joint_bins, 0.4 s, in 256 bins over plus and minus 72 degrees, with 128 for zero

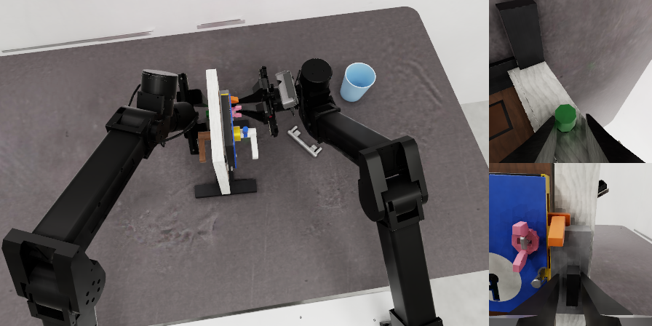R joints 11 148 105 41 -80 -4, 525 -34 122, 0 100 0, 100 0 3, 18. L joints -23 131 110 -29 19 -110, 528 29 105, 44 -53 -72, 86 1 52, 26. Camera 149 -6 747, 35 -4 -94, -14 -99 -1

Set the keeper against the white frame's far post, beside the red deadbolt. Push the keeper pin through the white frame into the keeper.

123 126 124 127 125 127 51 129 122 124 125 129 129 74
